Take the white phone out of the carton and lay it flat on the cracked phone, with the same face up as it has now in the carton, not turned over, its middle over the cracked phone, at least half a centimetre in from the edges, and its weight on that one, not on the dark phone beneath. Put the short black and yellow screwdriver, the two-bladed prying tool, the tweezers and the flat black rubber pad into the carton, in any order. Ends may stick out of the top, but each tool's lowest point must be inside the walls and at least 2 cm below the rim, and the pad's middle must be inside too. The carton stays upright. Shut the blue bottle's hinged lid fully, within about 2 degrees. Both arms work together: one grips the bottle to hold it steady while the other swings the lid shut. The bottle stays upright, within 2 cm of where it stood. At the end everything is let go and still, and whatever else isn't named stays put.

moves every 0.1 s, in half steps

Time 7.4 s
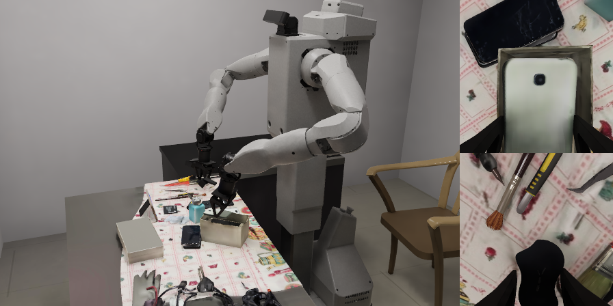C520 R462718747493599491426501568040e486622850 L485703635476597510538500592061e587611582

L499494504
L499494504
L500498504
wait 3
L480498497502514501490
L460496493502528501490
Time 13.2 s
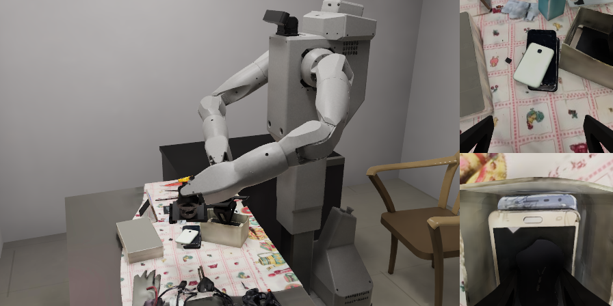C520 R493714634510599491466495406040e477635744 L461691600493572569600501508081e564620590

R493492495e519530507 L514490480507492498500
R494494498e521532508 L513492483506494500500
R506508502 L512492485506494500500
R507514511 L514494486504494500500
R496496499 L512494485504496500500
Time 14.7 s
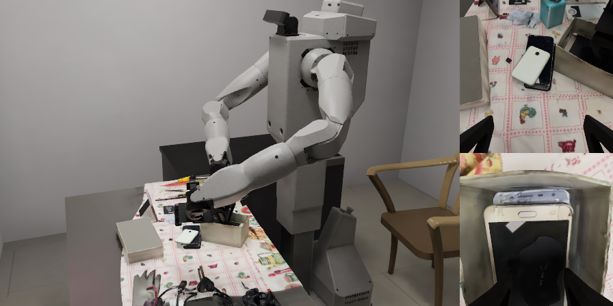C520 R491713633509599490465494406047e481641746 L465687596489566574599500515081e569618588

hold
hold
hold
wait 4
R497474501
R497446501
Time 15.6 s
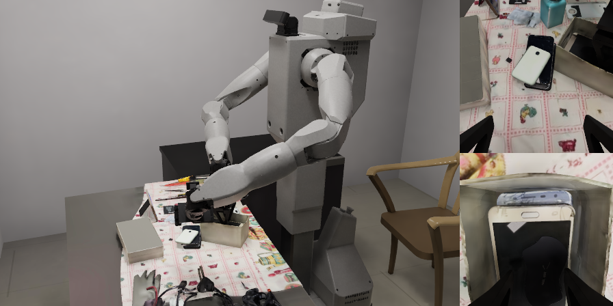C520 R492711634510599491465495406047e480640747 L465687595489566574599500515081e569618588

R488436515
R471434527498498499500
R459464553
R455488564500498500500
R454498571501498498500
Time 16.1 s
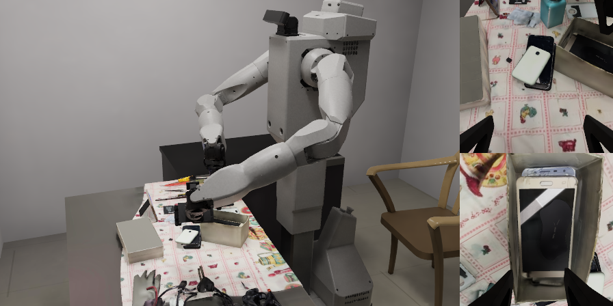C520 R485700643511599490467494406047e473636756 L465687595488566574599500515081e569618588

R458500572501498496500e482504570
R462494567501496498500e484502567
R465496566501496498500
R464498568
R461496569501498498500
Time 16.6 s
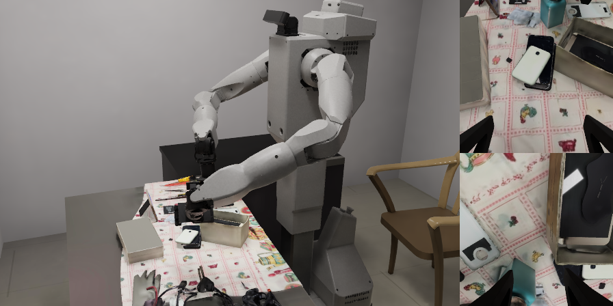C520 R477699659513599491470496405047e469635772 L465687595488566574599500515081e569618588

R461498569501496496500
R460498566
R460500566501498498500
R462500567501496498500
R460502566501496498500
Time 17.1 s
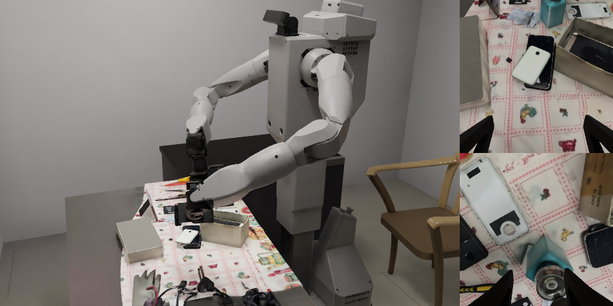C520 R469700675516598493474497403047e467633787 L465687595488566574599500515081e569618588

R460506566
R460506566501498498500
R462508567501496496500
R461512564501496498496
R462514563501498498500e510502553
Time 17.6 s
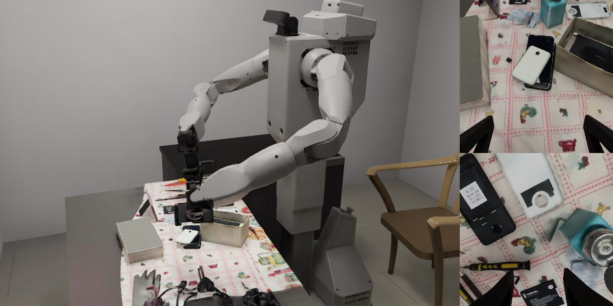C520 R459701691519598494478499403044e466631800 L465687595488566574599500515081e569618588

R465516564499498497500e513504552
R469520565501498496500
R469526572503496497500
R467522565
R465518564499498497495
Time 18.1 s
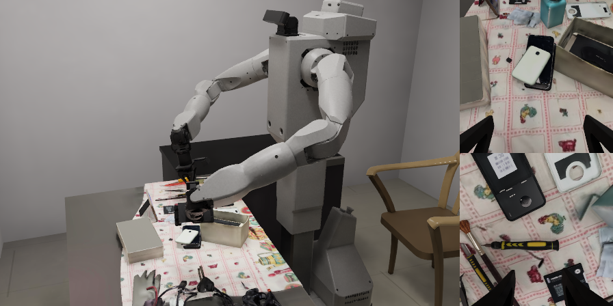C520 R452704705520598495482498402042e468630811 L465687595488566574599500515081e569618588

R464520568501498496495
R464520568
R465520566501498498500
R467520565501496496492
R466522568501498496492e515502535
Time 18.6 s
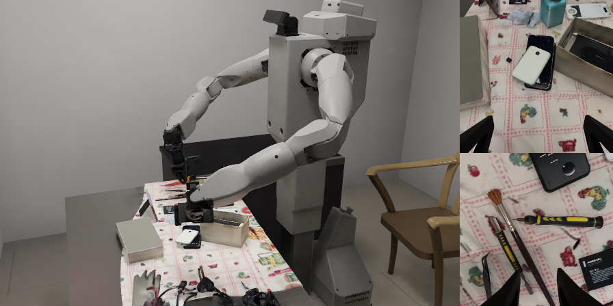C520 R443709721523597496485500401031e470627820 L465687595488566574599500515081e569618588

R465520566501498498500e515502533
R468522567501498496500
R468522569501498496500
R466518562501498498500
R480512542
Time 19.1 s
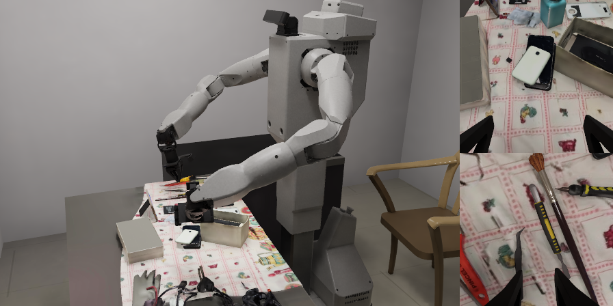C520 R435713736525597497487501401029e473627827 L465687595488566574599500515081e569618588

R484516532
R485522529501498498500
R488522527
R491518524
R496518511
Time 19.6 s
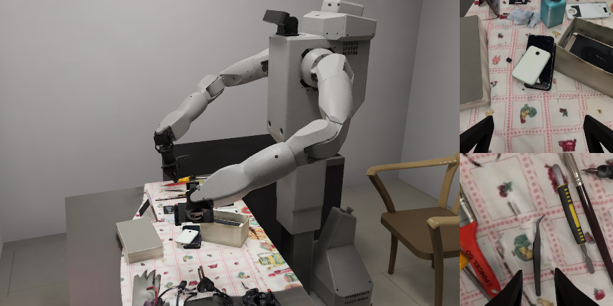C520 R431716742526597498488501401029e474627828 L465687595488566574599500515081e569618588

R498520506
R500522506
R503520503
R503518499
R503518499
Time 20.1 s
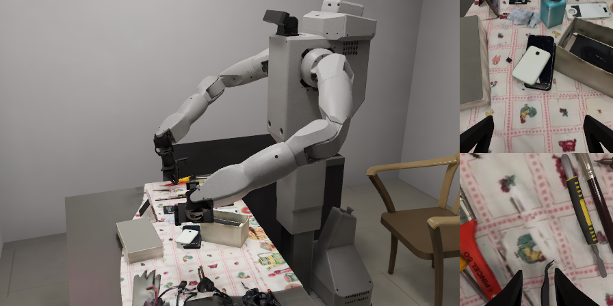C520 R431721744526597498488502401029e474628828 L465687595488566574599500515081e569618588

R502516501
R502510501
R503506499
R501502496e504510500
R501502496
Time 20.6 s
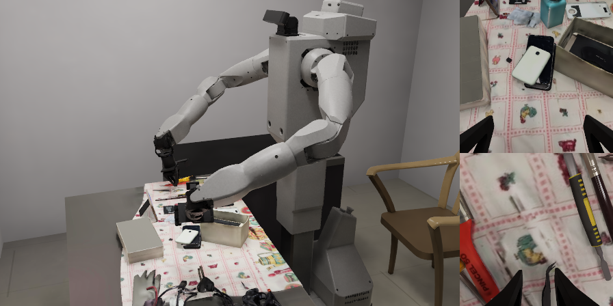C520 R431722744526597498488501401029e475629828 L465687595488566574599500515081e569618588

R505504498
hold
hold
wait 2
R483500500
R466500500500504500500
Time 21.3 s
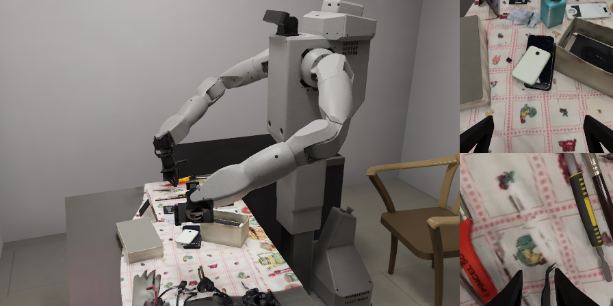C520 R429723744526596498488502401029e475630827 L465687595488566574599500515081e569618588

R458500499500508500500
R463496497500506500500
R468494494
R474494495497502501500
R480496497
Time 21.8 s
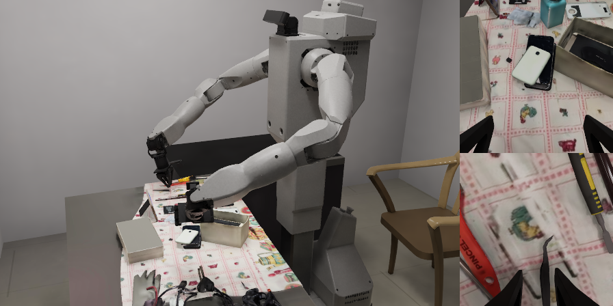C520 R422723744526596498484502401029e473630823 L465687595488566574599500515081e569618588

R481498499500504500500
R482498497
R481496493
R483494494497502501500
R486494497
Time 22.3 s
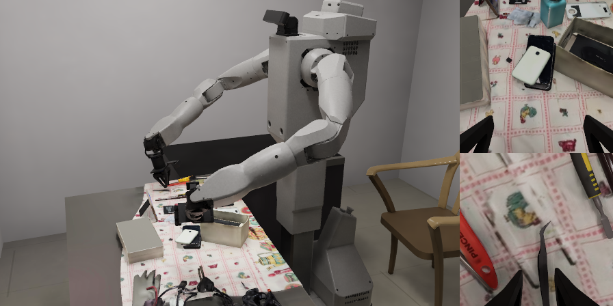C520 R419724744526596497482502402029e472630821 L465687595488566574599500515081e569618588

R494496500
R496496499
R497496497
R499498497
R497496497
R498496499
R498498499
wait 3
R494508498502492501500
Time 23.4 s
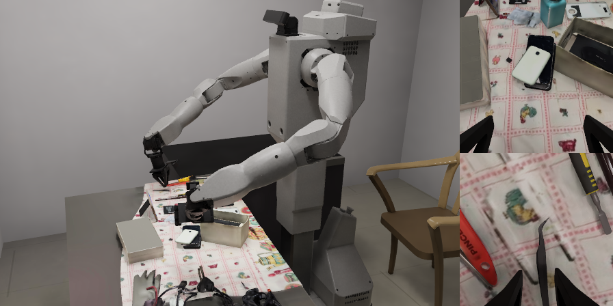C520 R418723744526596497483501401029e472630820 L465687595488566574599500515081e569618588

R488518493502482501500
R491522490500488500500
R500524489
R503522499
R503520503
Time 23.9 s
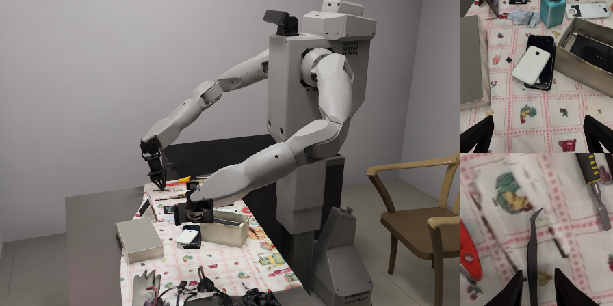C520 R415726742525597497489500401029e471632816 L465687595488566574599500515081e569618588

R507518505
R507518503
R506514500501498498471
R504508500501498498471
R504506500502500501486
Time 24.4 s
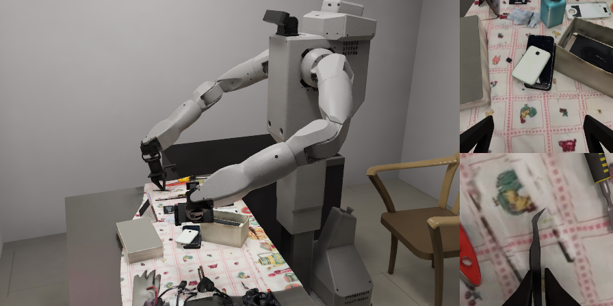C520 R415728743526597498489500401012e471632815 L465687595488566574599500515081e569618588

R504506501502500501490
R504506501500500500490
R506506502503500499490
R504478501
R504450500
R500436500
R488430504
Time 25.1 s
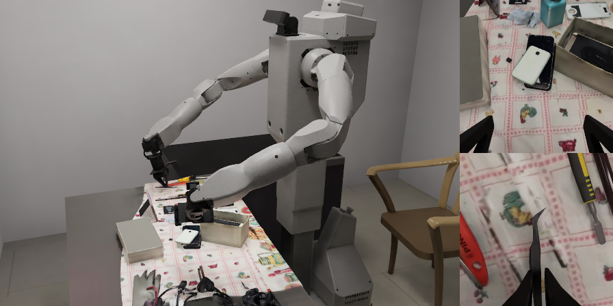C520 R418722742528596499490502400012e471630818 L465687595488566574599500515081e569618588

R485452505
R490480505
R497494503
R503500503
hold
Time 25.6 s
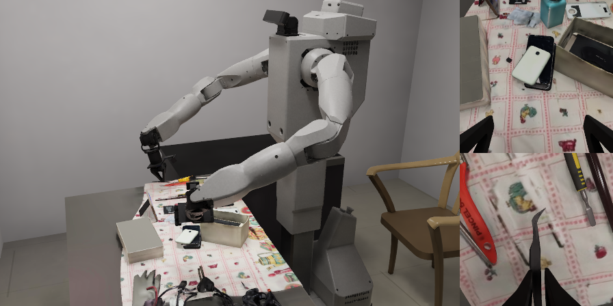C520 R415717742526597498489501401012e470627820 L465687595488566574599500515081e569618588

hold
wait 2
R505474491498502499490
R509448482
R516420470498504499490
R512396457498506499490
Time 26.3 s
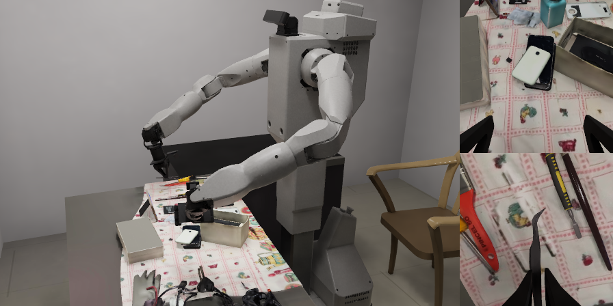C520 R421708739529596499487503401012e470625821 L465687595488566574599500515081e569618588

R516404446496504500490
R522428442
R532456444498502499490
R538476444
R540486434
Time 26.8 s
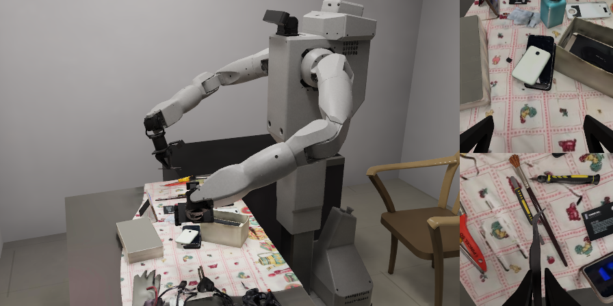C520 R427694726529596496483501401012e467622819 L465687595488566574599500515081e569618588

R541490430
R540494432500500500490e485494465
R540494434e484492464
R534488432
R531482428
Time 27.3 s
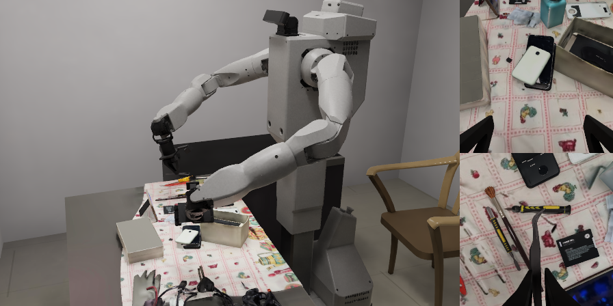C520 R437694711530595497483503402012e464623810 L465687595488566574599500515081e569618588

R537488429497500503490
R539492431
R540492432
R539494431
R540494432498500499490e488494451
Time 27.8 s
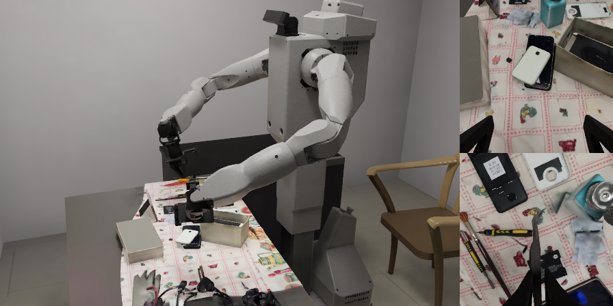C520 R447692694529596496482501402012e463625799 L465687595488566574599500515081e569618588

R540496432e489492449
R534490432
R533488429497502503490
R535494430
R538498433
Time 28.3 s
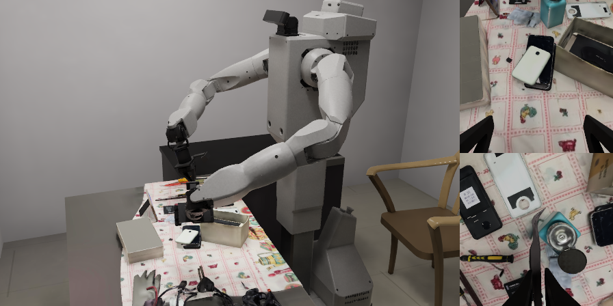C520 R457691679529596496481501402011e462626787 L465687595488566574599500515081e569618588

R539500431497502501490
R539502431497504501490
R538506433497504501490
R540510434497504501490
R542512434497504501490
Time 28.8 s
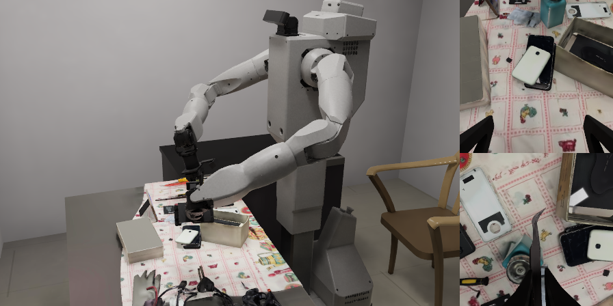C520 R466692663527596493477499403011e464628774 L465687595488566574599500515081e569618588

R542512434497504501490
R542512434497504501490
R542514434497506503490
R542514434497506503490
R543516435497504501490
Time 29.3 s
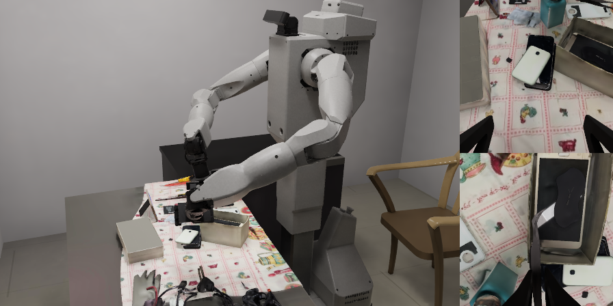C520 R476695648525596490472497404011e469632761 L465687595488566574599500515081e569618588

R542514434497506501490
R542514434497506503490
R540522438497504503490
R536528445497504501490
R523522466
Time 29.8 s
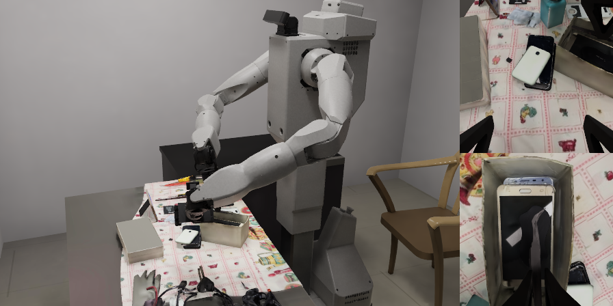C520 R485700633523596487468495405011e475635749 L465687595488566574599500515081e569618588

R512528485
R503532493
R497536497
R503530497
R504518495
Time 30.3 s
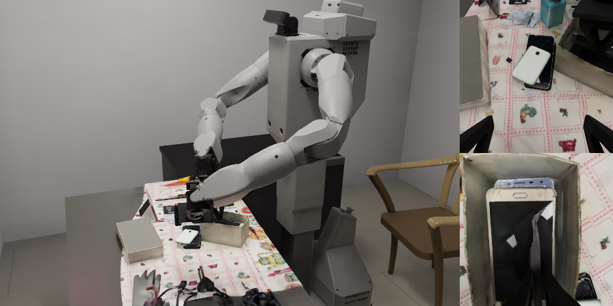C520 R486707633523596487467495406011e478638747 L465687595488566574599500515081e569618588

R505512493
R502512494
R499516497
R501518498
R501518498
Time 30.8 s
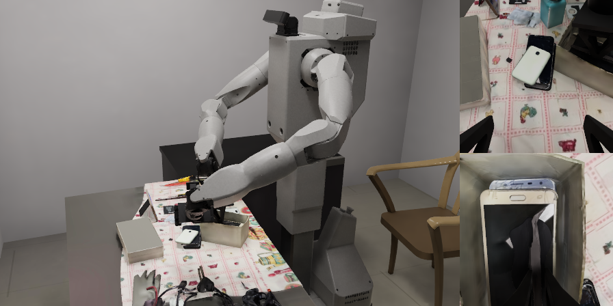C520 R487711632523596487467495406011e479639746 L465687595488566574599500515081e569618588

R501512496
R501506496499500502514
R499500497499500502511
R499498497498500499509
hold
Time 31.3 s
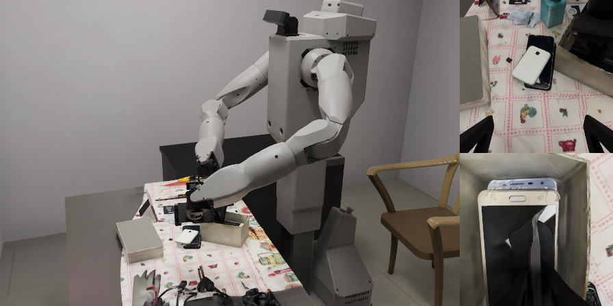C520 R487712632523596487467495406021e479639746 L465687595488566574599500515081e569618588

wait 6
R497474501
R496448500
R486436516500498500500
R470432529499496502500
R459460553501494503500
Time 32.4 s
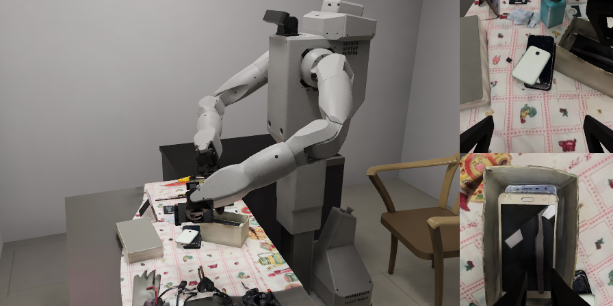C520 R486701635524596486470494405021e475636750 L465687595488566574599500515081e569618588

R458484567503492503500
R460494573504490501500
R464498574504490500500
R465496570503490499500
R464492568502490501500e484498560
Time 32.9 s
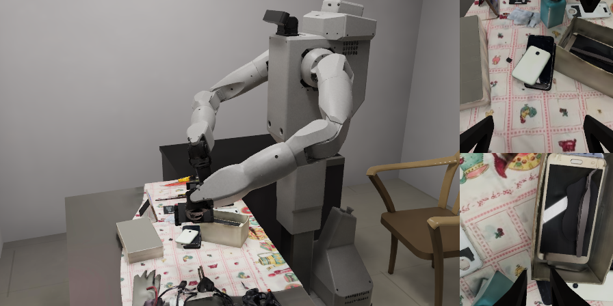C520 R478699652525596491479496402021e469633764 L465687595488566574599500515081e569618588

R461490569502490501500e486496561
R466492568500490500500
R469498572502490501500
R467500571504492501500
R465504570504492501500
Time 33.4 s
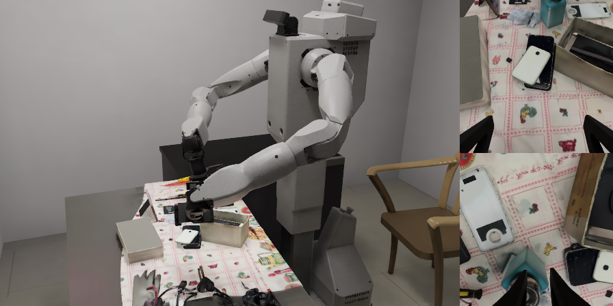C520 R471699668526596493488496401021e466632779 L465687595488566574599500515081e569618588

R464500568502490501500
R465504570502490501500
R465506570502490501500
R465510570504490501500
R466510568504490501500
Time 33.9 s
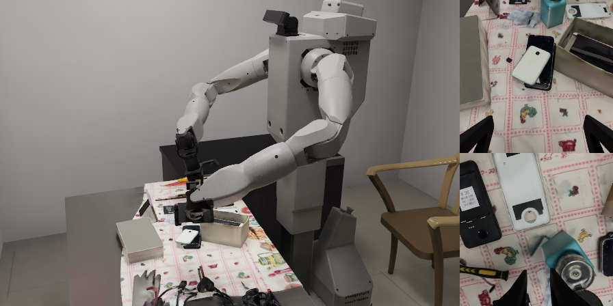C520 R464701684527596497498497400021e464629791 L465687595488566574599500515081e569618588

R466512568502490501500
R466514568502490501500
R465518570504492501500
R467518567504492501500
R468516563502490501500
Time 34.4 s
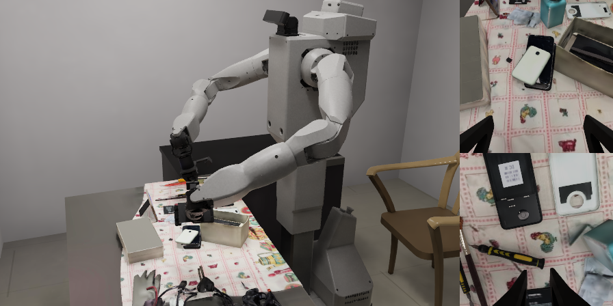C520 R456705700527596501508499400021e465627802 L465687595488566574599500515081e569618588

R467516565500490500500
R467518567502490501500e513504545
R466518568504492501500e515506546
R475522567502492501500
R476526570502490501500
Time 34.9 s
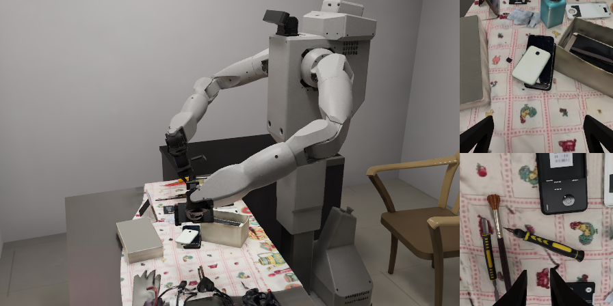C520 R449709714526597504518499402021e467627812 L465687595488566574599500515081e569618588

R471522572502492501500
R469518565502492501500
R478512543
R483516534502498501500
R486522531503496499500
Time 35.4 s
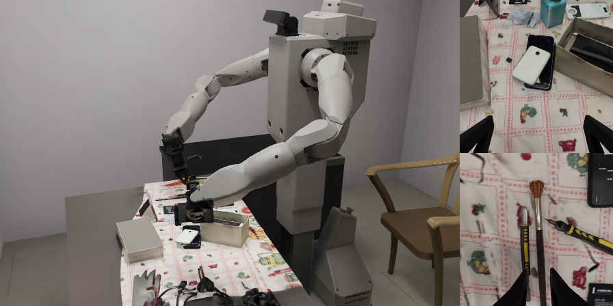C520 R444713727525597506524500403021e469625819 L465687595488566574599500515081e569618588

R488524532503496499500
R491518524
R494516515
R495518509
R498518506
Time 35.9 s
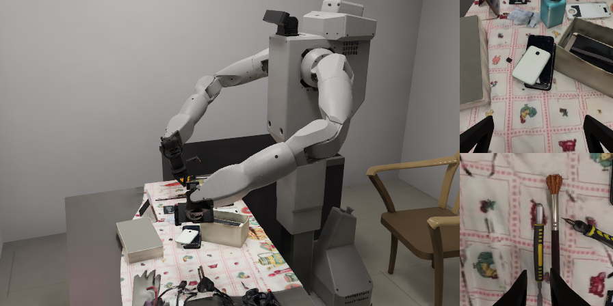C520 R442717731525597507525501403021e469626820 L465687595488566574599500515081e569618588

R500518506
R500518504
R499516502
R499514502500498500500
R500508500
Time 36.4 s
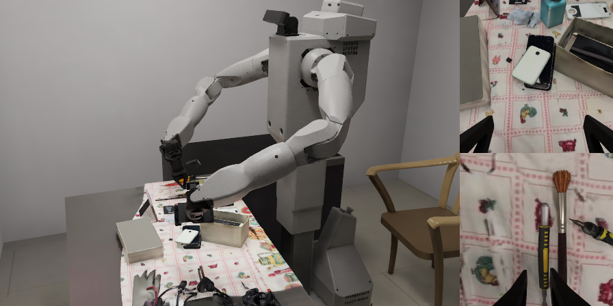C520 R442721732525597507525500403021e470628820 L465687595488566574599500515081e569618588

hold
hold
hold
R504518495500496500500
R507534494500494500500
R508536495
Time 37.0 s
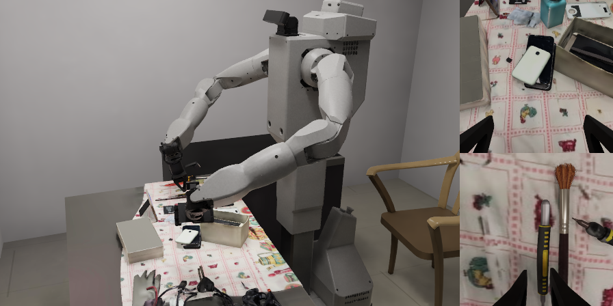C520 R442725731524597508528500404021e470629818 L465687595488566574599500515081e569618588

R510530497
R501518498
R498512499
R498510499
R501510498
